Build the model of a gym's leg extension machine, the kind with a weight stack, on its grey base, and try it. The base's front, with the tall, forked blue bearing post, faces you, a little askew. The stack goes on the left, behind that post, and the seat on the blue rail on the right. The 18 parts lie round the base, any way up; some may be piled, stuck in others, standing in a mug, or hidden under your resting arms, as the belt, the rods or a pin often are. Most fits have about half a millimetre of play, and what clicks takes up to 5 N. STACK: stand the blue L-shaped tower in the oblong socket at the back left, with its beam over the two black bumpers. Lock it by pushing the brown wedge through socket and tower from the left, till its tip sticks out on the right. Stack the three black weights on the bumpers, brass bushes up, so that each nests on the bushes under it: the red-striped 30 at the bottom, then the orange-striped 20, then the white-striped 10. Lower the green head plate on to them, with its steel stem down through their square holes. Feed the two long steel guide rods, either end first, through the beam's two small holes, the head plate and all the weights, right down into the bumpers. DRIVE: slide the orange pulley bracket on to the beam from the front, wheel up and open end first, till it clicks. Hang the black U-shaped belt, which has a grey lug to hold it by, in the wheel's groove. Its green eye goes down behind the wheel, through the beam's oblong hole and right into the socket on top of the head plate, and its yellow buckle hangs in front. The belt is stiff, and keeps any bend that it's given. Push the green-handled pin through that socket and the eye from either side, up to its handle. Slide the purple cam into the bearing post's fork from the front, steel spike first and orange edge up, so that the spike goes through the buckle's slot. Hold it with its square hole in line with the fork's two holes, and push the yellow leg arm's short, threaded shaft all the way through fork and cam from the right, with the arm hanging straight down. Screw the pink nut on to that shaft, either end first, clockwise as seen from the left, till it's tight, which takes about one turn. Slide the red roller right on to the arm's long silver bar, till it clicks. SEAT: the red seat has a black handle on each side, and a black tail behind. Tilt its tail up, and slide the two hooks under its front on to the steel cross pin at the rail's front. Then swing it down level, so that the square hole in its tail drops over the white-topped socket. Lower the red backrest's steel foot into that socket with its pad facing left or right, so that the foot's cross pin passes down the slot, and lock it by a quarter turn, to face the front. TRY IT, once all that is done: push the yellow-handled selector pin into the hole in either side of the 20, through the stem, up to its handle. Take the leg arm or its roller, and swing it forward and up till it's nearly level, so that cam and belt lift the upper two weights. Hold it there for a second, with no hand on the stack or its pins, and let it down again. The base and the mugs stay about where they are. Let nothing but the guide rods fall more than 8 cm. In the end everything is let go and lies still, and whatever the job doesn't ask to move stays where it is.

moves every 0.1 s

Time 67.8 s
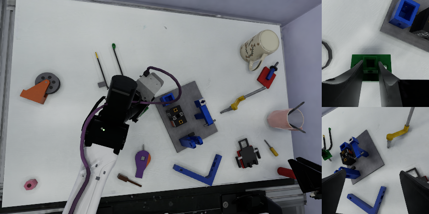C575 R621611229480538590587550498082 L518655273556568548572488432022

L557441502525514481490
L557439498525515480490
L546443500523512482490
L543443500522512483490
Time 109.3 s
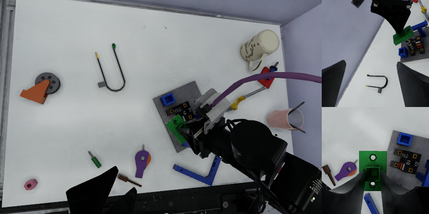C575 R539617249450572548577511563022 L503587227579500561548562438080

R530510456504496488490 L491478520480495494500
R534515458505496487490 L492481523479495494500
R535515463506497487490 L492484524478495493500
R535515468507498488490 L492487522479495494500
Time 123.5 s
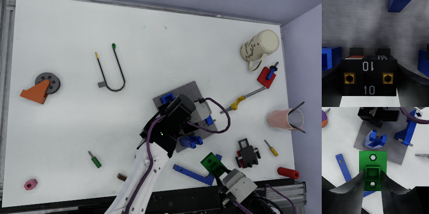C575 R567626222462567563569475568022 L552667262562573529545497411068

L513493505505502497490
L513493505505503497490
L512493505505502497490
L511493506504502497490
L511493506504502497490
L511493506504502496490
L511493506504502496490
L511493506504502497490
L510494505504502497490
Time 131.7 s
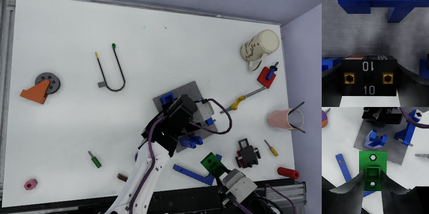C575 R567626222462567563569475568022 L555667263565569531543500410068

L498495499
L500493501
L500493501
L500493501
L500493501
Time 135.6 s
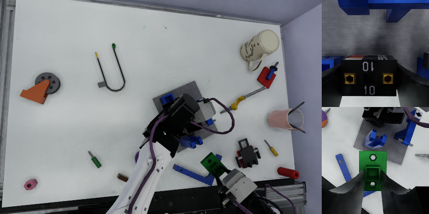C575 R567626222462567563569475568022 L555665263565570530542500409068

L498502500
L496504500
L496506500
L495507501
L496509499
L496510497
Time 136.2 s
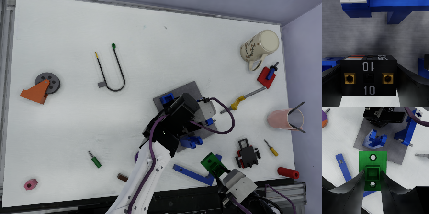C575 R567626222462567563569475568022 L555665264566569531542500409068

L496512497
L496514496
L495514496498499502490
L495513495498499502490
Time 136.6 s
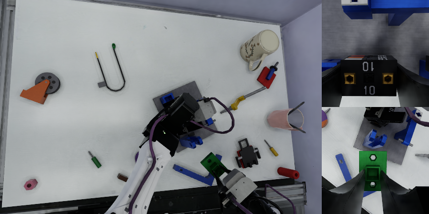C575 R567626222462567563569475568022 L556665264566569531542501409068

L494512495498499502490
L494511495498499502490
L494511495498499502490
L494512494498499502490
L494511495498499502490
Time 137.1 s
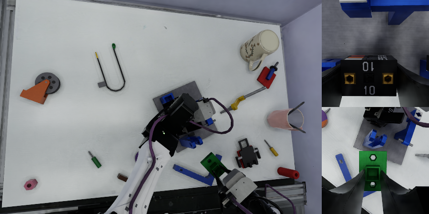C575 R567626222462567563569475568022 L555667264566569531542500409068

L495509496498499502490
L497504498
L498504499
L498503499
L498503499
L498503499
L498503499
L498503499
L498503499
L498503499
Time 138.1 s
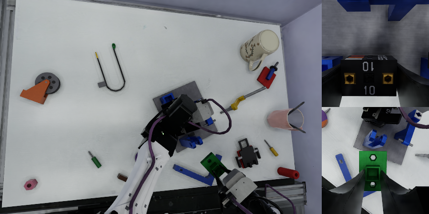C575 R567626222462567563569475568022 L554668263565570531543500410068

hold
hold
hold
L500500499500500500514
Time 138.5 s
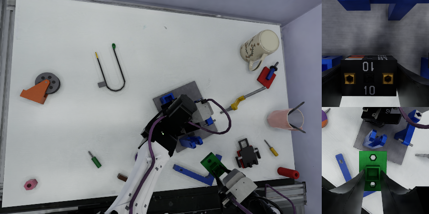C575 R567626222462567563569475568022 L554668263565570531543500410068

L500499499500500500509
L500499500500500500508
L496504496498500502500
L493508493496500504500
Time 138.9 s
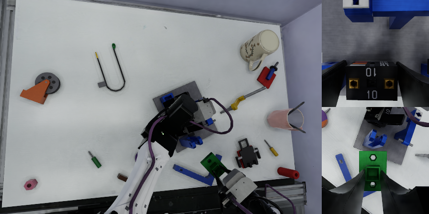C575 R567626222462567563569475568022 L557666265568566533543502410076

L492509493496500505500
L492509493496500504500
L493508493496500504500
L489502492497500503500
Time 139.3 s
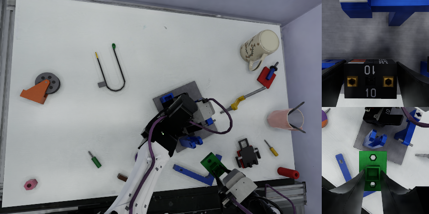C575 R567626222462567563569475568022 L556667264566568532543501410076

L486496492498500503500
L485486493
L483481493
L483479492
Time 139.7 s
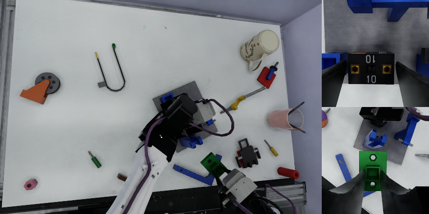C575 R567626222462567563569475568022 L553661263566568533543502410076

L484478492
L486481491497500502500
L488481493
L493487496
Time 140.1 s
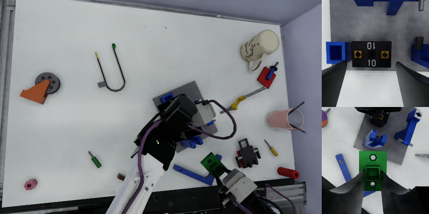C575 R567626222462567563569475568022 L549654261564569532544501410076

L496492498
L498498499
hold
hold
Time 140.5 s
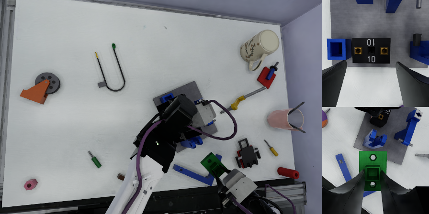C575 R567626222462567563569475568022 L548653260564570532544501410076

L501499501
L501498501
L502498501
L502499500
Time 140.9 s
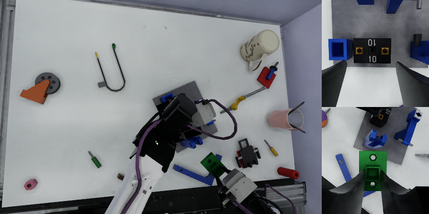C575 R567626222462567563569475568022 L548653260564570532544501410076

hold
L501502499
L500502500
L500502500
L493493501501497498500
L485485503501494496500
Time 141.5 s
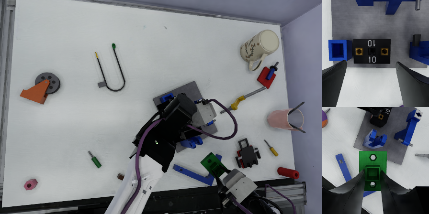C575 R567626222462567563569475568022 L548652261565569532544501410076

L475475503502490493500
L467468502503487491500
L465470498502486490500
L466473497502485490500
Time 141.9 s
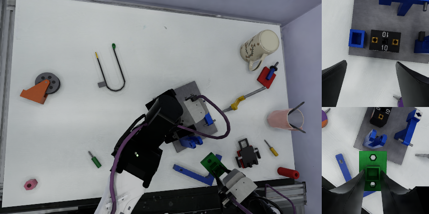C575 R567626222462567563569475568022 L538640262566562543554501416076

L467477496501485489500
L468481495501485489500
R500497506500502501490 L467480494502485488500
R499494512500503502490 L467479494503485488500
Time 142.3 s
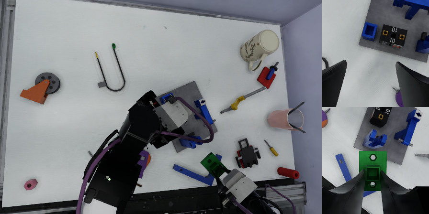C575 R567626222462568563569475568022 L527632261564554555565499424076

R498491516500504503490 L469481494503486488500
R495484526500507505490 L468482492503485487500
R491477534501508508490 L468484491503485487500
R490475535501508509490 L471489490502486488500
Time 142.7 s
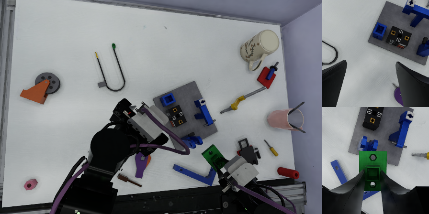C575 R567624230466568565575477562022 L515623258561544567575495435076

R485481539500508509490 L472488490504486488500
R480486540498508509490 L472489489504486487500
R477490539498507510490 L473493489503487488500
R474497539497507510490 L473493489504487488500
